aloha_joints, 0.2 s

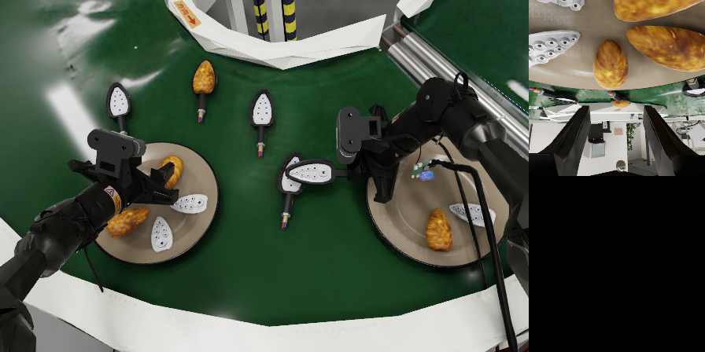R joints 19 124 -98 32 62 -85, 415 -59 47, 1 50 -86, -100 2 -1, 14. L joints 6 94 -43 74 -20 -56, 422 277 72, 76 -23 -60, 31 95 2, 53. Camera -12 -6 856, 46 10 -88, 4 -99 -10
[0.104, 1.633, -0.756, 1.284, -0.345, -0.977, 0.62, 0.337, 2.167, -1.707, 0.550, 1.085, -1.478, 0.16]

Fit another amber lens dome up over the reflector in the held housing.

[0.091, 1.651, -0.759, 1.222, -0.342, -0.923, 0.63, 0.337, 2.167, -1.707, 0.550, 1.085, -1.478, 0.00]
